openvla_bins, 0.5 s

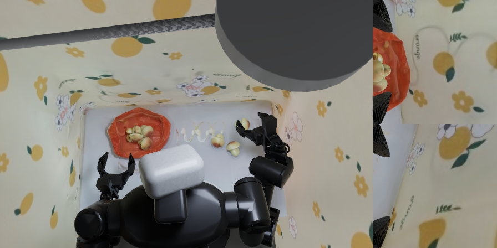R 269 -35 1201, -28 -57 78, 94 -34 9, 92. L -287 117 1168, 6 -84 54, 100 6 -2, 92. Camera 1377, -1 -30 -95

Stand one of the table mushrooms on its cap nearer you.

126 130 139 114 175 97 182 128 128 128 128 128 128 255
